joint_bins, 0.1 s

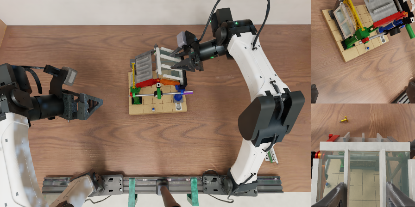R joints 11 122 113 -71 -62 -79, 411 -34 229, -5 89 -46, 100 6 2, 42. L joints 20 74 77 -82 45 32, 255 228 266, 40 -60 -70, -35 -80 49, 92. Camera 62 32 784, 33 -1 -94, 0 -100 0

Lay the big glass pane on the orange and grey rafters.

128 128 127 128 128 128 0 128 128 128 128 128 128 255
